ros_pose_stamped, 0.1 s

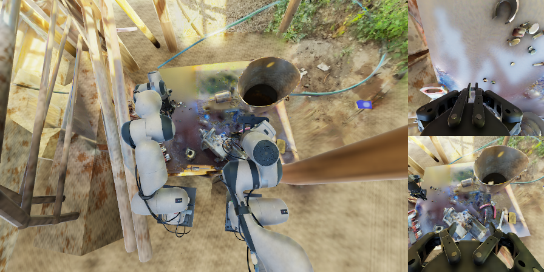R 347 -150 397, 49 0 -87, 2 -100 1, 89. L 577 356 51, -43 -15 -89, 38 -92 -2, 15. Camera 65 -9 1125, 33 7 -94, 10 -99 -4
right_pose: {position: {x: 0.3475, y: -0.1495, z: 0.3973}, orientation: {x: 0.967, y: 0.010, z: 0.254, w: 0.002}}
right_gripper: {position: 0.0892}
left_pose: {position: {x: 0.5768, y: 0.3555, z: 0.0513}, orientation: {x: 0.954, y: 0.191, z: -0.230, w: 0.034}}
left_gripper: {position: 0.0150}

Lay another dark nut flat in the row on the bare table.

left_pose: {position: {x: 0.5796, y: 0.3506, z: 0.0436}, orientation: {x: 0.952, y: 0.187, z: -0.240, w: 0.048}}
left_gripper: {position: 0.0000}
